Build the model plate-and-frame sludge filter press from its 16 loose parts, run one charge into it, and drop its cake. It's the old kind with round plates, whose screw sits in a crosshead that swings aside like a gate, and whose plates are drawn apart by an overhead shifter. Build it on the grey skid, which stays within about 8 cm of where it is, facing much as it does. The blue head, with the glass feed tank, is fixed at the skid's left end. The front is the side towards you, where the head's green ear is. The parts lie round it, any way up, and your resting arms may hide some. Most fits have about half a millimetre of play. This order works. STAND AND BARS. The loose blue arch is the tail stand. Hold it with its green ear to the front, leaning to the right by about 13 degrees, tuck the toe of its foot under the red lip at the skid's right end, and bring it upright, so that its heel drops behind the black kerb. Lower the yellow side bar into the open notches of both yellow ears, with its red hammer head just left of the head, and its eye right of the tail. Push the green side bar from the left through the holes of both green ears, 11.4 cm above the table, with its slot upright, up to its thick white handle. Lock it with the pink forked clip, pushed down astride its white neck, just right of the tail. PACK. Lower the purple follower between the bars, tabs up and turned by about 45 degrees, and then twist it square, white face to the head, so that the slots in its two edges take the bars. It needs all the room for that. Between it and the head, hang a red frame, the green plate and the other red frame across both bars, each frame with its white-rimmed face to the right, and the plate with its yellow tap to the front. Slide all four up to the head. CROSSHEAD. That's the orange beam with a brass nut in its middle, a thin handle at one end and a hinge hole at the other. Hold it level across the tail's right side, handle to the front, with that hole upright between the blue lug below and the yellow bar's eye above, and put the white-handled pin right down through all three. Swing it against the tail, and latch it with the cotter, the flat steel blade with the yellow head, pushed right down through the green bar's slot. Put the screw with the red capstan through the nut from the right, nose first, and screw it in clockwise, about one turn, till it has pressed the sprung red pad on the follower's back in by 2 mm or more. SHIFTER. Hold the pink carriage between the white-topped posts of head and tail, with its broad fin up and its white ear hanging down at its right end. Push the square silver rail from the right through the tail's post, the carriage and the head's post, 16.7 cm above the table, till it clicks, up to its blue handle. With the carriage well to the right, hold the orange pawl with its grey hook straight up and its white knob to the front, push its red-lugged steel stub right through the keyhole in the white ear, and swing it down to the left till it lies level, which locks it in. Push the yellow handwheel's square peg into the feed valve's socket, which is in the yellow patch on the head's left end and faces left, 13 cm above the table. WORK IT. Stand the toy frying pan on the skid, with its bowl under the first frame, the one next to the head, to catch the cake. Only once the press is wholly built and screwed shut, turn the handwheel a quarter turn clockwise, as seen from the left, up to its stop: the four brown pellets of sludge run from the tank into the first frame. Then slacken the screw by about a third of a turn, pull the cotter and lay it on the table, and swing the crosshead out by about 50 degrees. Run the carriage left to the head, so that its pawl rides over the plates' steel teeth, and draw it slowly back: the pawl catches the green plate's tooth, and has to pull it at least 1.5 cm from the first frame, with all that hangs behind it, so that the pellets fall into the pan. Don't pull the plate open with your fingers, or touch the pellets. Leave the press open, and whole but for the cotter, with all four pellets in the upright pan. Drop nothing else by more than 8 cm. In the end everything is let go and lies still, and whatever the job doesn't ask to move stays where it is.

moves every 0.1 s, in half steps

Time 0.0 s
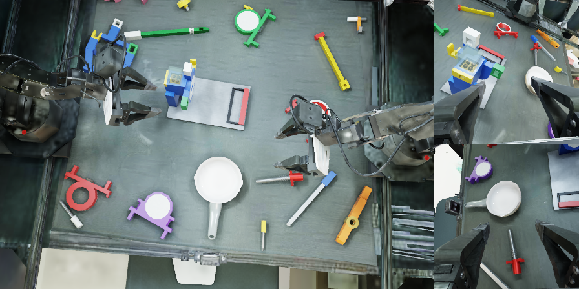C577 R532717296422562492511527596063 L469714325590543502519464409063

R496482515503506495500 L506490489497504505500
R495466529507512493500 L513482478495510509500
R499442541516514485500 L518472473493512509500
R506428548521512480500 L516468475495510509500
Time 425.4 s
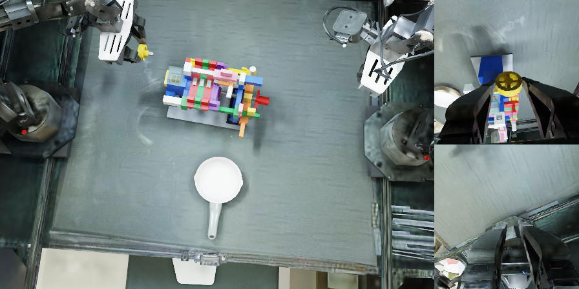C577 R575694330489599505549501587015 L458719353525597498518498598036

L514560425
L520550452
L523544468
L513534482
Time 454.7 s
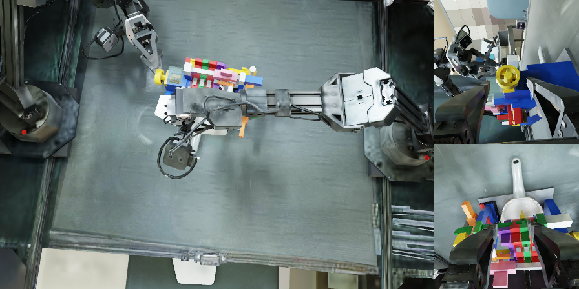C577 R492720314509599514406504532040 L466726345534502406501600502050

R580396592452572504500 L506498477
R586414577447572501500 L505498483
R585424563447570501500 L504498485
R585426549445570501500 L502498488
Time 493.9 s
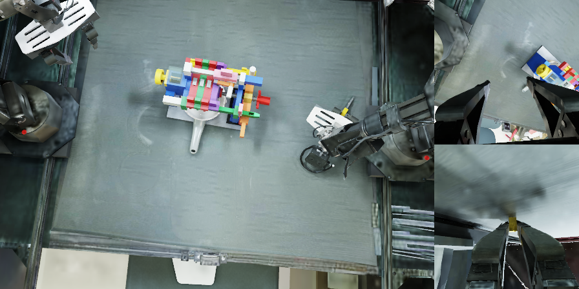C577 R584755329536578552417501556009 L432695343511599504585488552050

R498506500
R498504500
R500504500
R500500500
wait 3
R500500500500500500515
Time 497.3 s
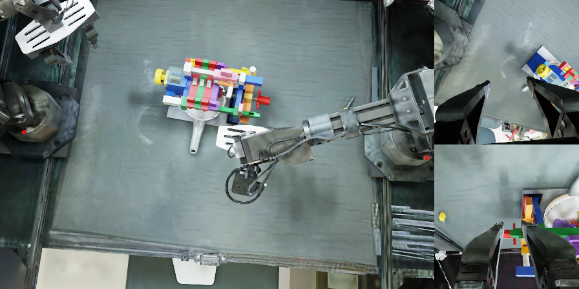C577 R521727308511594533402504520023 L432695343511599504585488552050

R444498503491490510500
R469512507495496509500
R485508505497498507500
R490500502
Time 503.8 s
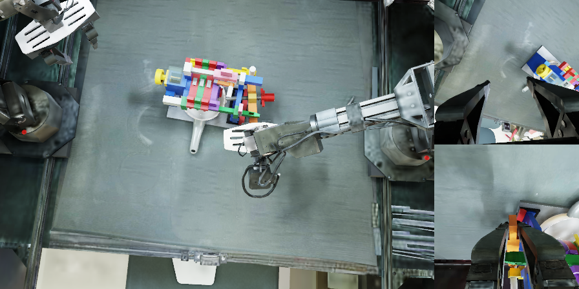C577 R524739312500595531400501495010 L432695343511599504585488552050

R539502506502468500491
R540502508502466500491
R540502510500466500491
R540502512500468500491
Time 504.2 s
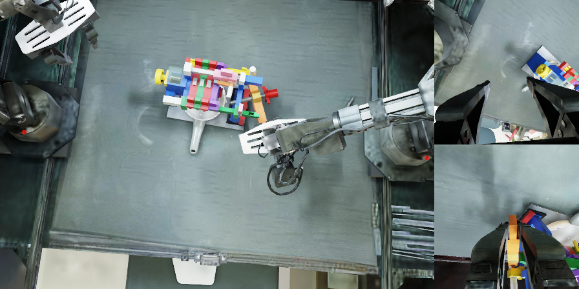C577 R530739313494595531403501477010 L432695343511599504585488552050

R538502512500468500491
R539502516500468498491
R537502516500468500491
R535502518500470500491
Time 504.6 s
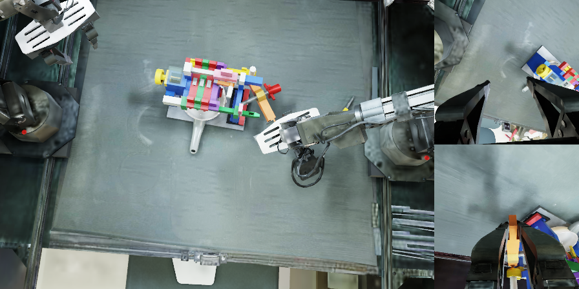C577 R537739316488595528410502455010 L432695343511599504585488552050

R532502519500472500491
R522502513500480500491
R518504513500484500491
R516502512500486500491
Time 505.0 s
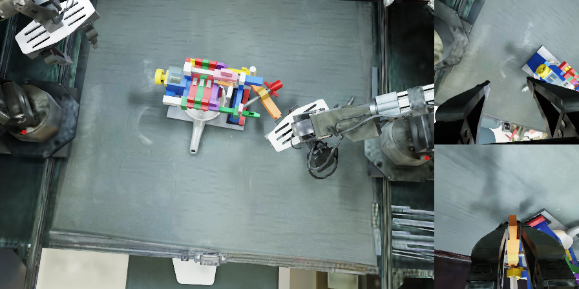C577 R541739318484595526417501444010 L432695343511599504585488552050

R518504513500486500491
R514502512500486500491
R511502508500490500491
R512504510502490500491
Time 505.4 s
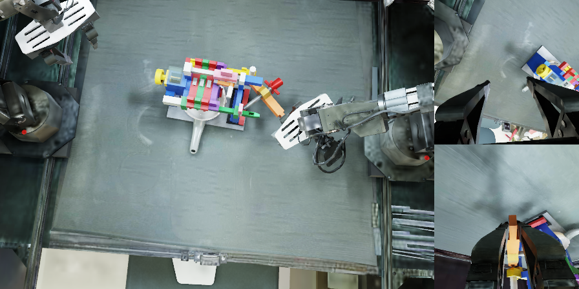C577 R543739320481595525422501437010 L432695343511599504585488552050

R512502510500488500491
R511504508500492498491
R507504505
R502504502
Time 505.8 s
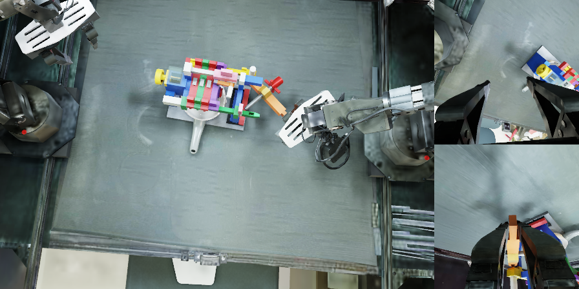C577 R544739321480595524425501434010 L432695343511599504585488552050

R503504504
R502504502
R502504502
R503504504
R502504502
hold
hold
R502504502
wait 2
R500502500500500500519
R502502500500500500519
R500502500500500500515
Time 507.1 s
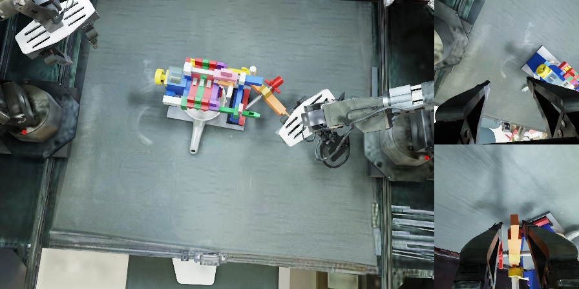C577 R545739322481595524425502434026 L432695343511599504585488552050

R499500496
R499500496
R499500496
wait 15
R505476493 L521498503499494494470
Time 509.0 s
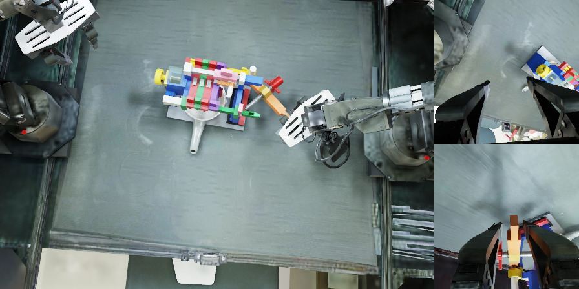C577 R545739321481595524425502434027 L432695343512599504584488552044

R510452488 L541496503499486492470
R515414479498504502500 L574494506495476485482
R518390475494510503500 L598492506493470481500
R541370469482532503500 L623490506490464475500
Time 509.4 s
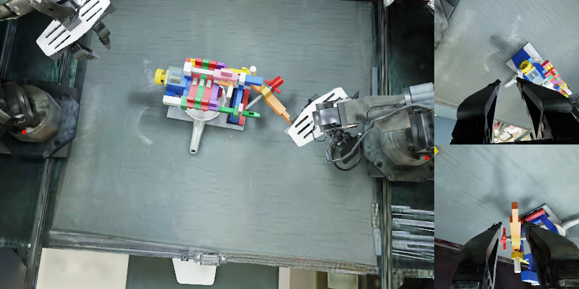C577 R549725318482596523421500439027 L445694344520598503573483566020

R561360466470552503500 L638488501488460474500
R571370462466554502500 L645492496483458472500
R571386462468548501500 L647494494481456473500
R562408470472538501500 L646498490479456473500
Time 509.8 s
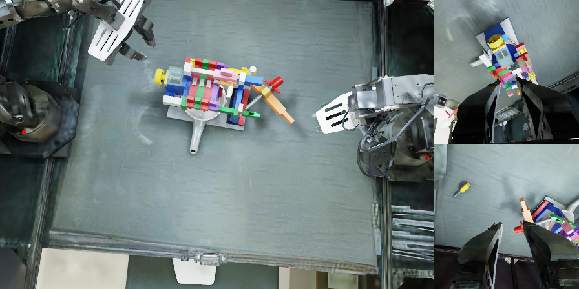C577 R562705311487599510406491466027 L470694344534594501549482585020

R556424472476530500500 L648500488477456471500
R543442481482522499500 L633504484478462475500
R532454485486516498500 L621506484480466477500
R517472491492510499500 L597512484483476483500
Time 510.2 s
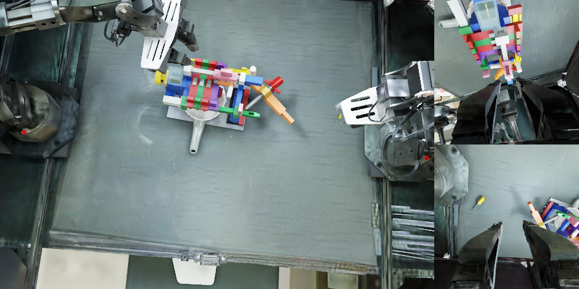C577 R570696308489599501403489478027 L492697342546589498525489596020

R504484497496506501500 L579516485488482486500
R496490499 L555518491492490489500
R496494499 L538520496497494492500
R496492499 L518508499
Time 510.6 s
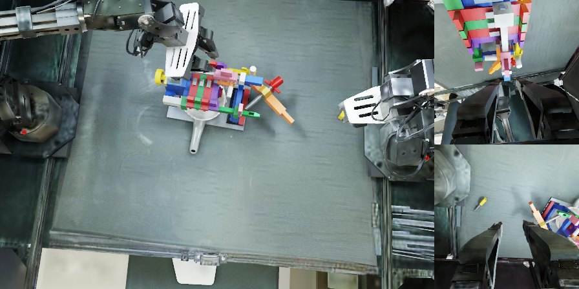C577 R571695308489599501403489480027 L501701341550587498518492598020

R496494499 L508498497
R496496501 L502494498
R496498501 L502494498
L500494498
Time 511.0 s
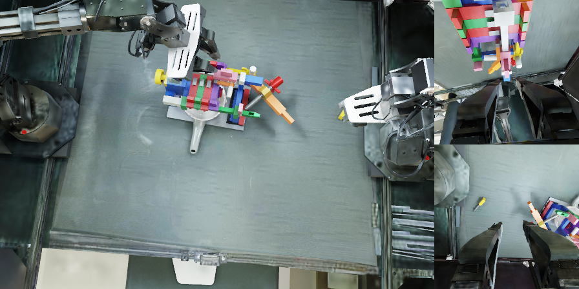C577 R570694307488599500403488480027 L502702341550587498518492598020

L500494498
L500494498
L500494498
L500494500
L498496500
L498494500
hold
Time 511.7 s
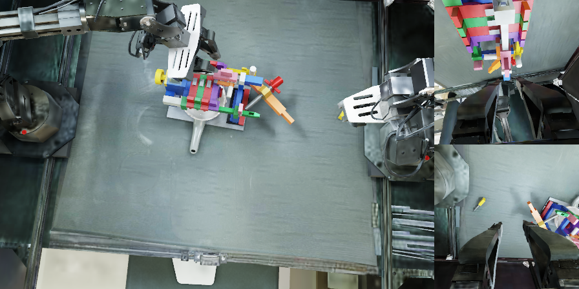C577 R570694307488599500403489480027 L502702341551586498517492598020

hold
hold
hold
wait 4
L506512499
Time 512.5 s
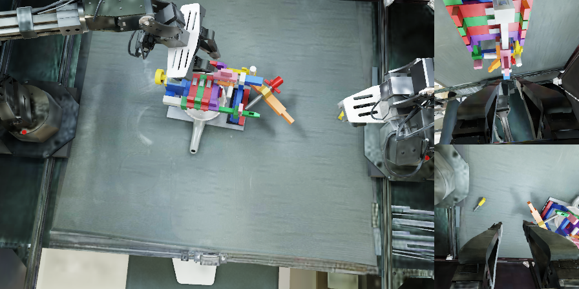C577 R570694307488599500403489480027 L502701341551586498517492598020

L512520498498502500500
L516532497
L518542497
L516542499
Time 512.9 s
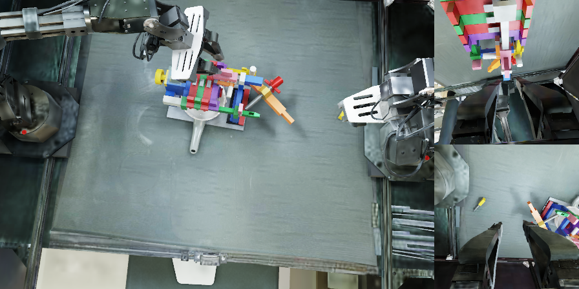C577 R570694307488599500403489481027 L504704340552585497517493598020

L514538498
L512534498
L510530498
L508530497
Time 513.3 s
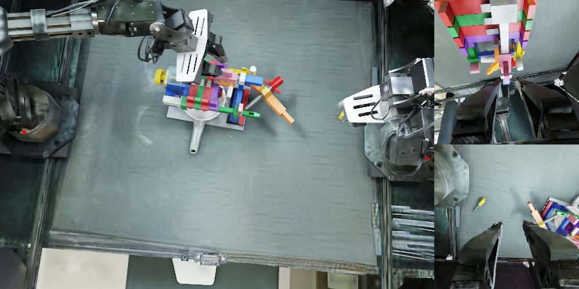C577 R570694307488599500403489481027 L506707341552585497517493598020

L510528496
L509530494
L507526495
L503520495
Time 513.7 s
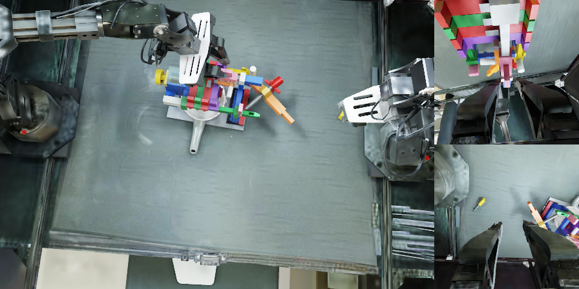C577 R570694307488599500403489481027 L507709340552585497517493598020

L502516498
L502514498
L502516498
L502510498
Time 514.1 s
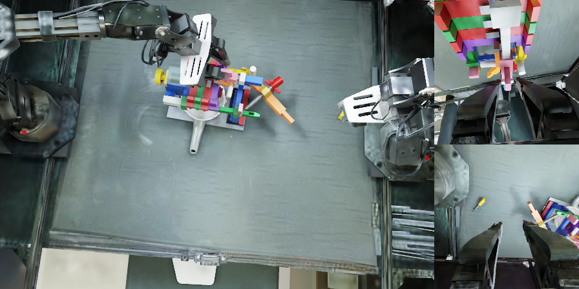C577 R570694307488599500403489481027 L507710340551586497517493598020

L502506498
L500502498
hold
hold
hold
